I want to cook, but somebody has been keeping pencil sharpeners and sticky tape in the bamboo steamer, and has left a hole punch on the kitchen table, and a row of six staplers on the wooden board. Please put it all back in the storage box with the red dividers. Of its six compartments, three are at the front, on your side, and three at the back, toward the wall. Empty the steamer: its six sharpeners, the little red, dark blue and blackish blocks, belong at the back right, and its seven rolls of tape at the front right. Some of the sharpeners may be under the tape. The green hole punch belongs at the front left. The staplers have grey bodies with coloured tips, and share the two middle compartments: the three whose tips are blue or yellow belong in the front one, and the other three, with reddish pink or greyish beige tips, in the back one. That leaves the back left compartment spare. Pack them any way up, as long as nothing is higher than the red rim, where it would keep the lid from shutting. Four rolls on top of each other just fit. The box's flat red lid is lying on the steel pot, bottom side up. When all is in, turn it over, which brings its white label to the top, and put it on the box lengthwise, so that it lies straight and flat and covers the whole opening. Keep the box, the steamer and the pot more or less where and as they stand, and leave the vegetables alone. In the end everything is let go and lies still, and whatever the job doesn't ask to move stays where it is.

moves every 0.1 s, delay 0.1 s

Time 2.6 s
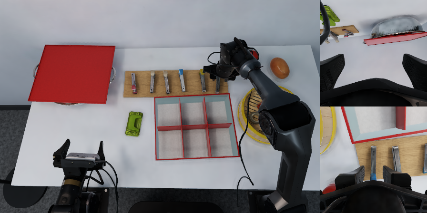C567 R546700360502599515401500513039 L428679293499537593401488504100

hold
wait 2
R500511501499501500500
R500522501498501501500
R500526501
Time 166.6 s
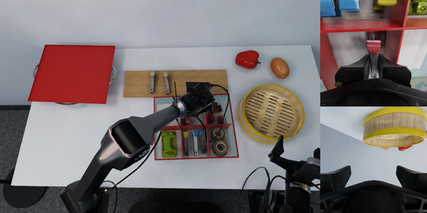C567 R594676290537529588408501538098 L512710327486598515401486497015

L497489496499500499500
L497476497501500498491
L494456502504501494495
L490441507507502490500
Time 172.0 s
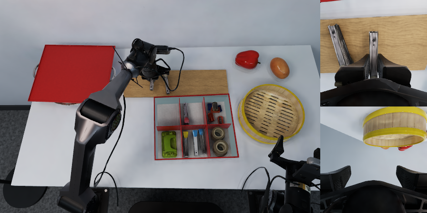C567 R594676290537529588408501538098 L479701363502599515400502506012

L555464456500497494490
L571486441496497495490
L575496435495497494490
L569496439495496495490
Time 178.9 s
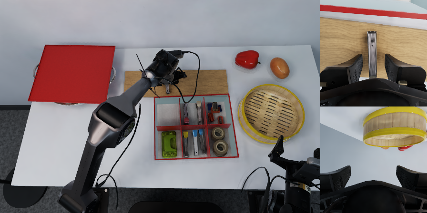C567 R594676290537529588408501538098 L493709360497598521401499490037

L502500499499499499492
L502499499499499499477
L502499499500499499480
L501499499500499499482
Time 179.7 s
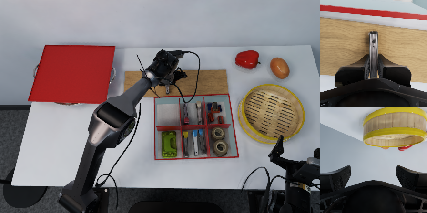C567 R594676290537529588408501538098 L494709360498598521401500489012

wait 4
L500486500
L500471500
L505449496503501498490
L510432491507502495490
L527446470505504496490
L544468449501505498490
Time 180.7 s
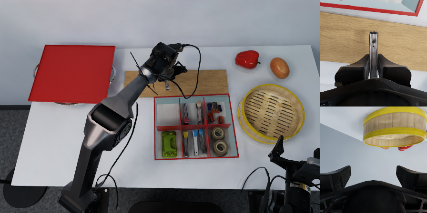C567 R594676290537529588408501538098 L494695359500597524401502488012

L552491434498506501490
L552500431498505501490
L541503444499504501490
L534504456
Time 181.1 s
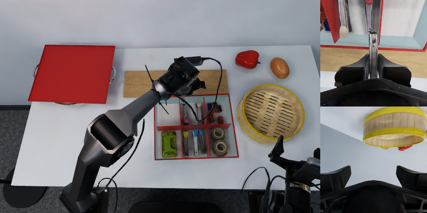C567 R594676290537529588408501538098 L510690338502598521400503494012

L524505472500502501490
L518504482500502502490
L510502492
L505501497
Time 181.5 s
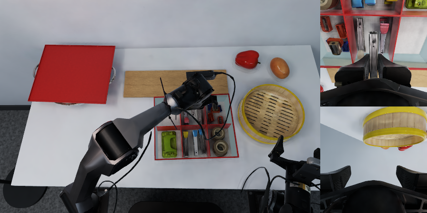C567 R594676290537529588408501538098 L518692327501598520400502496012

L502501500
L502500501
L502500501
L503500501
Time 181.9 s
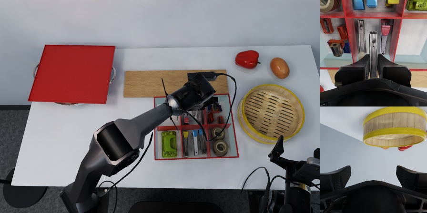C567 R594676290537529588408501538098 L518692327501598520400502496012

L502500501
hold
hold
hold
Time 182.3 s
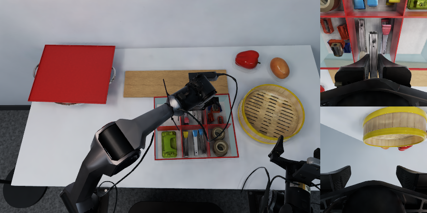C567 R594676290537529588408501538098 L518692327500598521400501497012

hold
L501514499
L501528499
L500541499
L501548500
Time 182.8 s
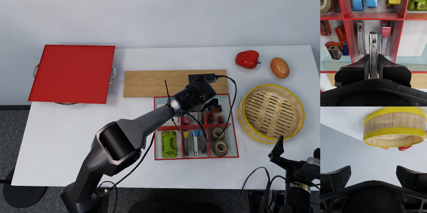C567 R594676290537529588408501538098 L518696327499598521400500497012

L501541501
L502532501
L502518501
L501508501
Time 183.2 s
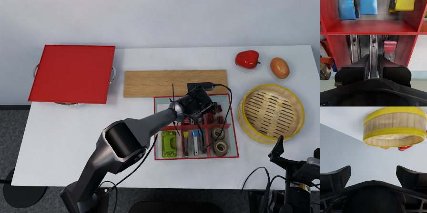C567 R594676290537529588408501538098 L518709326499598520400499497012

L501503501
L501502500
L500502500
L500502500
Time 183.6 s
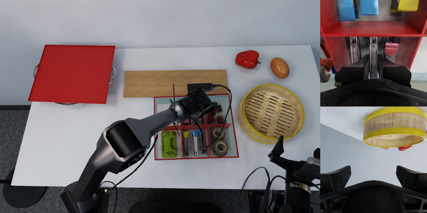C567 R594676290537529588408501538098 L518710327499598520400500497012

hold
hold
hold
hold
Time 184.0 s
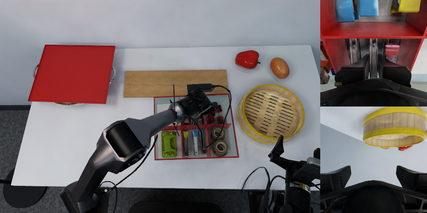C567 R594676290537529588408501538098 L518710327499598521400500497012

hold
L500499500500500500514
L500498500500500500505
L500484500
L500470500
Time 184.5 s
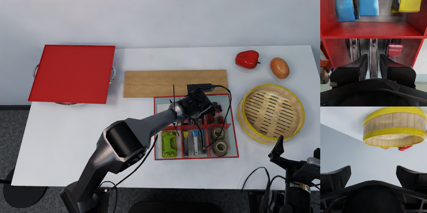C567 R594676290537529588408501538098 L518710327500598521400500497019

L486455501502496498500
L473446500504492496500
L446457498508485490500
L424472496511480487500
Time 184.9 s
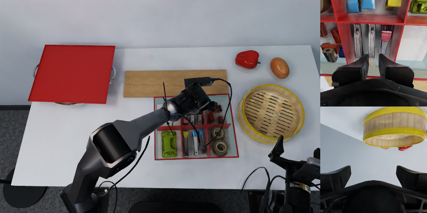C567 R594676290537529588408501538098 L514696326503597525400505493017

L413486497513477483506
L413490498515477480506
L414491501516476479506
L414491503517476479500
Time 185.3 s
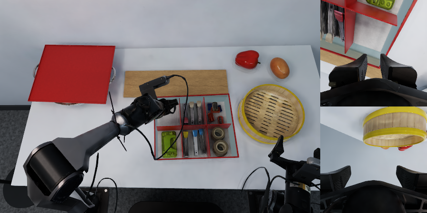C567 R594676290537529588408501538098 L485690324512591539408525470023

L414492505519474480500
L413493505521473482500
L413494504522471485506
L412494504522470489506
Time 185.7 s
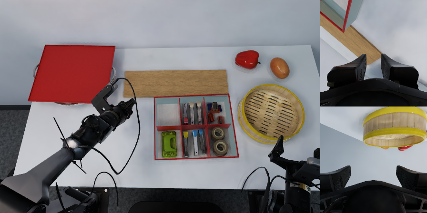C567 R594676290537529588408501538098 L455688325515578561428551452026

L411495502522468493505
L410496501521466497500
L406495499520462500500
L403495498519460502500
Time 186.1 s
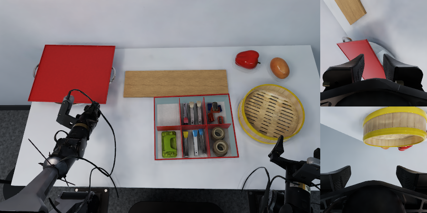C567 R594676290537529588408501538098 L426688325495561579454569444032

L402497499518459502505
L402498499517459502505
L407499503519462502505
L411500507520464501500
